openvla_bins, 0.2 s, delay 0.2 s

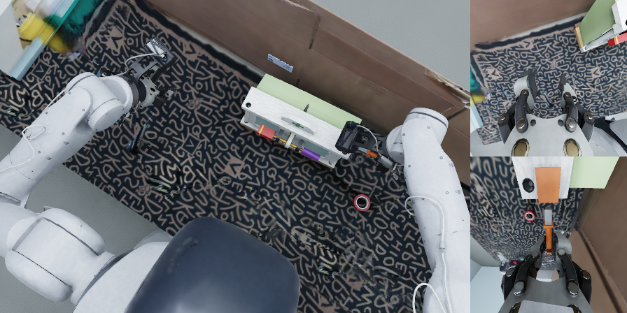R 351 3 1087, 1 15 99, 45 -89 13, 10. L -168 -177 1099, 45 -28 85, 68 72 -12, 40. Camera 1272, 0 -17 -99

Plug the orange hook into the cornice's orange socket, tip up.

125 127 129 128 128 128 0 128 128 128 128 128 128 87
